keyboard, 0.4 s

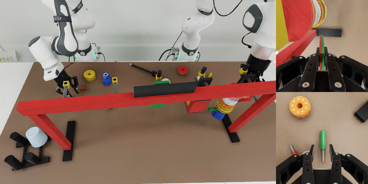R -359 823 570, 35 90 -25, -60 0 -80, 39. L 484 589 459, 8 98 -16, -11 16 98, 11. Camera 876, 1 81 58, 100 -2 0

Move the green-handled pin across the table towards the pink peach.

R> d9 f25 s9 L> d3 s13 x11
